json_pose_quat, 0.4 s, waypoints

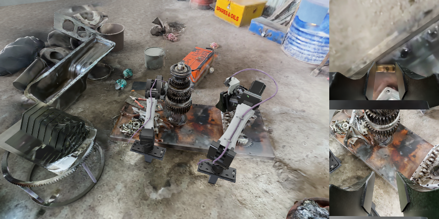R 182 -137 446, 58 68 -46, 76 -65 0, 41. L 568 293 12, 50 -24 -83, -43 -90 1, 38. Camera -552 -68 1095, 67 21 -72, 31 -95 1
{"right": {"position": [0.182, -0.137, 0.446], "rotation": [0.217, -0.775, -0.358, -0.474], "gripper": 0.041}, "left": {"position": [0.568, 0.293, 0.012], "rotation": [0.068, 0.935, -0.208, 0.281], "gripper": 0.038}}

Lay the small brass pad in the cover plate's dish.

{"right": {"position": [0.182, -0.136, 0.446], "gripper": 0.042}, "left": {"position": [0.565, 0.295, 0.010], "gripper": 0.050}}
